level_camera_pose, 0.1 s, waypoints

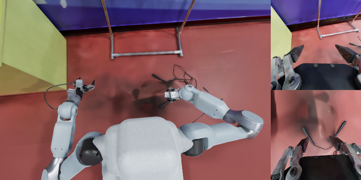R 262 1278 195, -25 96 9, -10 -12 99, 71. L -335 1070 284, 15 60 79, 98 -2 -18, 101. Camera 1434, 0 98 19, 100 0 0
R565819299475596509490488599071 L416768321515560579598498482101

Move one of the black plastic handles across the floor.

R568824296475597500475493597065
